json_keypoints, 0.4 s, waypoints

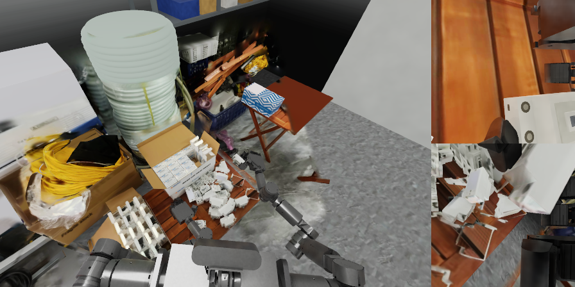R 660 -115 232, 11 64 -76, -92 36 17, 41, tips -59 -67 136, -74 -125 141, -41 -125 130, -6 -90 64. L 382 243 27, 2 -2 -100, 36 93 -1, 57, tips -57 82 129, -84 174 130, -39 153 127, -11 105 33. Camera -44 32 1254, 64 2 -77, 7 -100 3
{"right": {"points": [646.4, -192.2, 322.8, 687.5, -126.4, 226.3, 631.7, -104.4, 236.7], "thumb": [-58.9, -67.0, 135.9], "index": [-74.2, -124.7, 140.7], "middle": [-41.5, -125.0, 129.8], "ring": [-5.7, -90.0, 63.7]}, "left": {"points": [378.7, 245.8, 147.3, 395.5, 279.3, 27.0, 367.6, 207.3, 27.8], "thumb": [-56.5, 81.7, 129.1], "index": [-84.0, 174.3, 129.9], "middle": [-38.8, 153.3, 127.1], "ring": [-10.8, 104.9, 33.2]}}

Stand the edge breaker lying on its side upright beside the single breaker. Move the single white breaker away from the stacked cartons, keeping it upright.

{"right": {"points": [618.1, -167.1, 296.9, 624.2, -97.3, 197.1, 586.1, -85.0, 212.6], "thumb": [-58.9, -67.2, 135.8], "index": [-74.0, -124.3, 140.5], "middle": [-41.2, -124.4, 129.5], "ring": [-5.7, -90.1, 63.9]}, "left": {"points": [378.7, 245.8, 147.3, 395.0, 278.0, 26.9, 368.1, 208.5, 27.8], "thumb": [-56.6, 81.2, 129.5], "index": [-83.9, 174.1, 129.9], "middle": [-38.7, 153.0, 127.1]}}
